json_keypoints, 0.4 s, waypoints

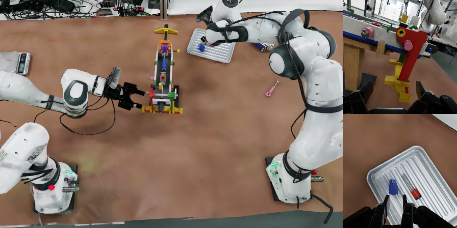R 705 -222 92, 23 15 -96, 62 -78 3, 29. L 306 121 166, -21 -93 -31, -94 10 33, 83. Camera -271 20 1221, 43 -2 -90, -4 -100 0
{"right": {"points": [677.4, -240.0, 207.0, 689.9, -203.2, 90.8, 720.4, -241.2, 92.3]}, "left": {"points": [330.7, 232.7, 203.2, 257.4, 126.4, 182.8, 354.7, 116.3, 148.9]}}

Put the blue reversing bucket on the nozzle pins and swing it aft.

{"right": {"points": [675.1, -236.4, 199.9, 683.6, -197.7, 83.9, 714.6, -236.3, 83.9]}, "left": {"points": [331.3, 233.2, 203.1, 257.8, 126.9, 182.8, 355.6, 116.8, 148.7]}}
